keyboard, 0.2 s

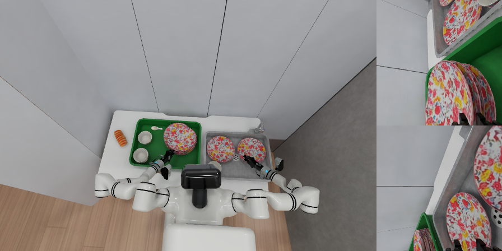R 383 1278 414, -58 44 69, 28 90 -34, 26. L -102 1296 461, 50 49 71, -8 85 -53, 17. Camera 1435, 0 89 46, 100 0 0

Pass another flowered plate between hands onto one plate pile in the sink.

L> d1 f8 w5
